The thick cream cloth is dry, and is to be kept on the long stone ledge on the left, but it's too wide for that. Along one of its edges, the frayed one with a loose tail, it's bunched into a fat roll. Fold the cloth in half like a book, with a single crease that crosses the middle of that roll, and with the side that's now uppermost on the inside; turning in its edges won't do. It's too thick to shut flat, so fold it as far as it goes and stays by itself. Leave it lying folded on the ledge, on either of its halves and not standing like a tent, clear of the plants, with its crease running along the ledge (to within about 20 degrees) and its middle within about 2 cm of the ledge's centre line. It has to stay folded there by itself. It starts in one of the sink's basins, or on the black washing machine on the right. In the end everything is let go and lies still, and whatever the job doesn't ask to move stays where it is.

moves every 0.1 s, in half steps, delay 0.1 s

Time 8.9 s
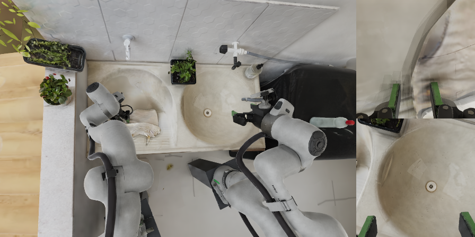C578 R598695290482588544593501536090e638652145 L466809286533588465594469511038e479677221

L510524497
L510522499
L512518502
L510518499
L510518499
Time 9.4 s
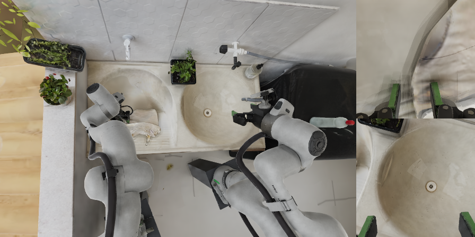C578 R598695290482588544593501536090e638652145 L466810286533588466594469511038e479677222

L510518499
L510516497
L509516495
L507514493
L505512491
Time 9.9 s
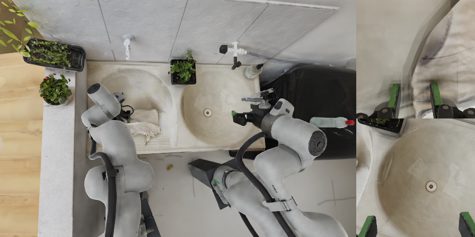C578 R598695290482588544593501536090e638652145 L467811287533589467594469510038e479677222

L505512491
L503512490
L503512490
L503512490
L503512490
L503512490
L503512490
L504514488
L506516487
L506516487
L506516487
L504516486496498499462
L504516486496498499462
L504516486496498499466
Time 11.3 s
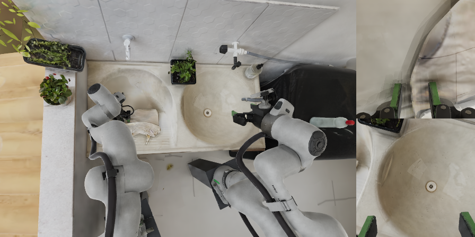C578 R598695290482588544593501536090e638652145 L468811287533589468594468510029e479677222

L496514487496498499476
L494512487496500501482
L494512487496500501483
L496512487496500501484
L496512487496500501484
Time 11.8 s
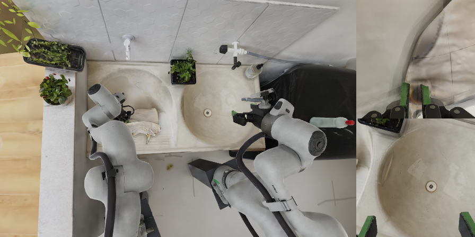C578 R598695290482588544593501536090e638652145 L468812287534588468594468511017e479677222

L496512487
L496512487
L496512487
L496512487
L496512487
L496512487
L496512487
L496512487
L496512487
L496512487
L496512487
L496512487
L496512487
L496512487
L496512487
L496512487
L496512487
L501486496501502508490
L505460507506502517490
L510432514508504525490
L513404520510504532490
L517372521513504536490
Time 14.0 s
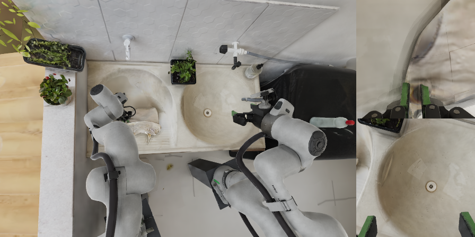C578 R598695290482588544593501536090e638652145 L469810288529591470596472508016e482674220

L514348518517504539485
L507328505519502539488
L501358496514500528490
L498352486516500529490
L495346481518500531490
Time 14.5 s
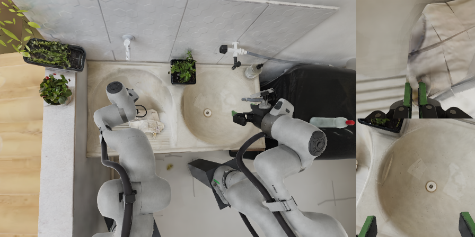C578 R598695290482588544593501536090e638652145 L474792290508597477600492502011e493660210

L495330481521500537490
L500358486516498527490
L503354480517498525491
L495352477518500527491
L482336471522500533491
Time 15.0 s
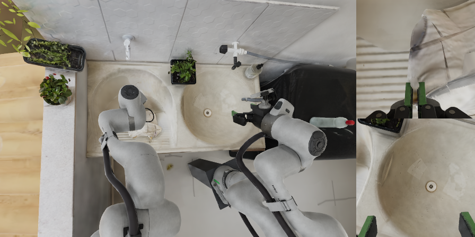C578 R598695290482588544593501536090e638652145 L474773287488598486599511498009e497646195

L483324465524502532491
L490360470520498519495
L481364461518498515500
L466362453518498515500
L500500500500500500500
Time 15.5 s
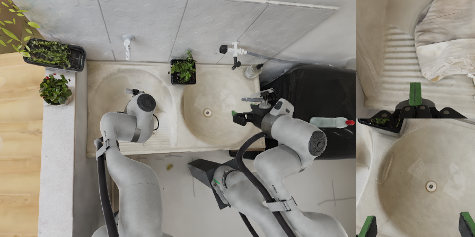C578 R598695290482588544593501536090e638652145 L473751283469595497595531494000e494635179

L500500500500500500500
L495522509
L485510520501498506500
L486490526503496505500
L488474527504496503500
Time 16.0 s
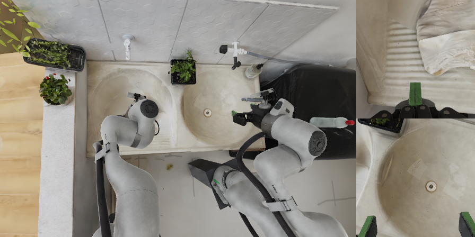C578 R598695290482588544593501536090e638652145 L473753279467594497594532491000e492633176

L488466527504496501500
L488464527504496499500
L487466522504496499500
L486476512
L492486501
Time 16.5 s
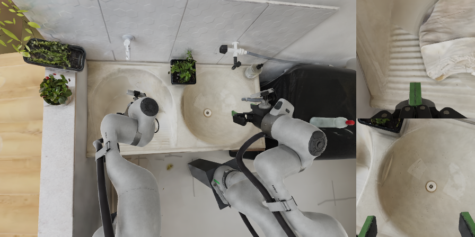C578 R598695290482588544593501536090e638652145 L473751282467594500594533492000e493633177

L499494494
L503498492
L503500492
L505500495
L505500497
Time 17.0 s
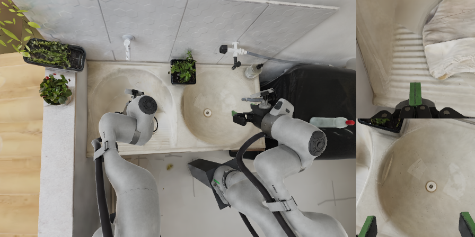C578 R598695290482588544593501536090e638652145 L471750283467594499594533494000e493633177

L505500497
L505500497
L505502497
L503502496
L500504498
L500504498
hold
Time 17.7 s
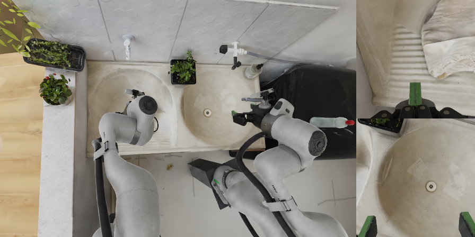C578 R598695290482588544593501536090e638652145 L472749282467594499594533493000e492633177

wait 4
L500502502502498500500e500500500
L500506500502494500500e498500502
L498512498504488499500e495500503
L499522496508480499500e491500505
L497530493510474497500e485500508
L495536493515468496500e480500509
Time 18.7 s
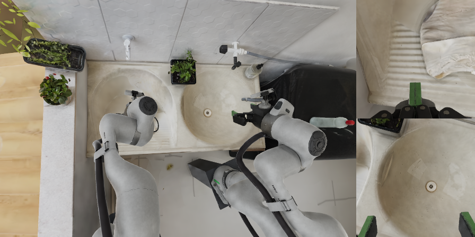C578 R598695290482588544593501536090e638652145 L472751281468595498595532498000e492633177

L493540491517462496500e477498509
L493542489519456497500e473498508
L494544487521452495500e469498508
L496544485523448493500e465496505
L498544484523444493500e463496503
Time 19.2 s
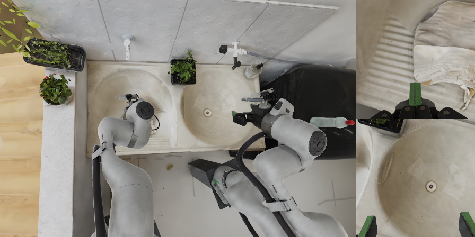C578 R598695290482588544593501536090e638652145 L473759279472596498593528524000e489633179

L503542482523440491500e462494501
L505538480526438490500e462494499
L507536481526436490500e464494495
L509532477526434488500e465492493
L511528477526434488500e465492491
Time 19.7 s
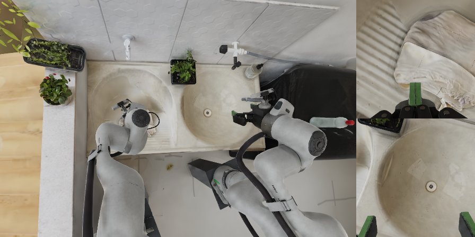C578 R598695290482588544593501536090e638652145 L475766276478597503578516560000e483632179

L514526476526434486500e467492487
L514522476524434485500e469492488
L514518476522434485500e472492486
L514514476522436485500e474492484
L513512478521438483500e478492485
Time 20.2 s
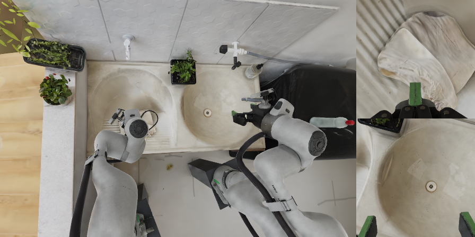C578 R598695290482588544593501536090e638652145 L479770273485598510549499587000e478631177

L513510478521440483500e480494483
L513508478519444482500e484494486
L513508480516448484500e486494486
L513506482514452486500e488496486
L510504483512456488500e490496488
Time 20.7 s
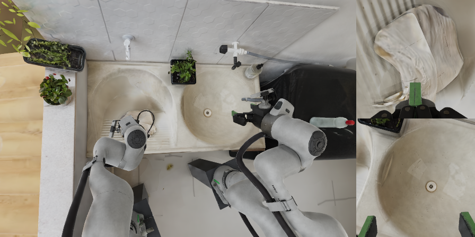C578 R598695290482588544593501536090e638652145 L482771270491598517516485598000e475630175

L508504485512462488500e491496491
L506504487510468489500e493496491
L504504488507474491500e495498493
L503504492505482495500e495498495
L503502496505488497500e496500497
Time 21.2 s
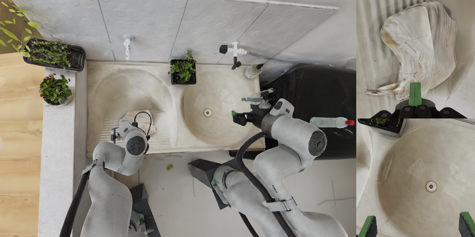C578 R598695290482588544593501536090e638652145 L484771267493598520495480598000e474629173

L500502498505492497500
L500502500502494498500
hold
hold
hold
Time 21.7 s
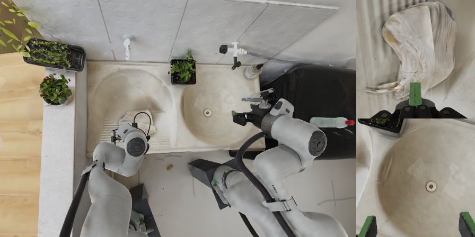C578 R598695290482588544593501536090e638652145 L484771267493598521492479597000e474629172

hold
hold
hold
hold
hold
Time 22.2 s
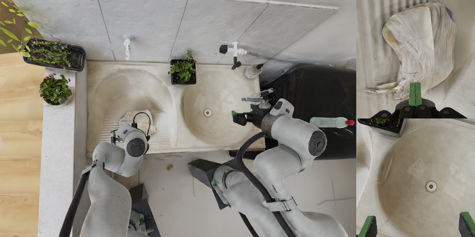C578 R598695290482588544593501536090e638652145 L484771267493597521490478597000e473629172

L499516504500496498540
L499532506502494498540
L499546508501490496540
L499556510501488494540
L498560512499488494540
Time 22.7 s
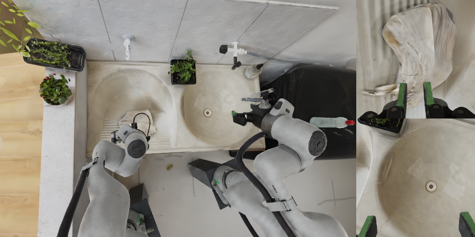C578 R598695290482588544593501536090e638652145 L484774267493597523487477596027e472630175

L499560518501488496540
L501560522501488496535
L501560524501488496525
L500562526498490498516
L496562526498494500507
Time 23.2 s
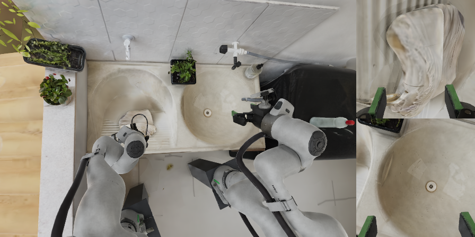C578 R598695290482588544593501536090e638652145 L484783267494597523479476595073e470634183

L496560528
L494556527
L494550525
L493536523e527526540
L493530521e530522533
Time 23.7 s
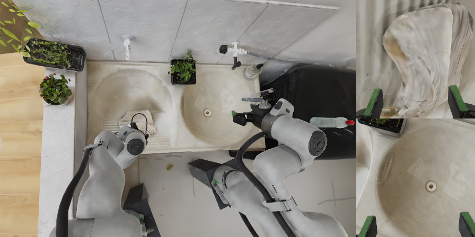C578 R598695290482588544593501536090e638652145 L484791269495597522477477595076e470639192

L493528519
L493526519
L489528519
L487530518
L488528516
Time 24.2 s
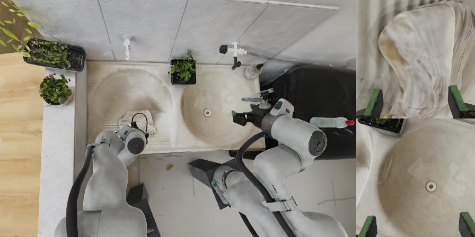C578 R598695290482588544593501536090e638652145 L484794270495597522477477595076e473641195

L490522515e527516522
L492516515e526514516
L492512513
L492510511
L488508510
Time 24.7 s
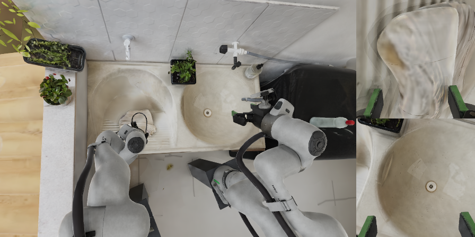C578 R598695290482588544593501536090e638652145 L484796270495597522476477594076e475643197

L488508510
L493508509
L497506506
hold
hold
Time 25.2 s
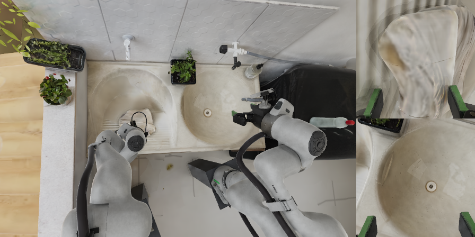C578 R598695290482588544593501536090e638652145 L483798272494597522478477595076e476644198

hold
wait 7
L497502506
L496504512
L496506514
L493510517
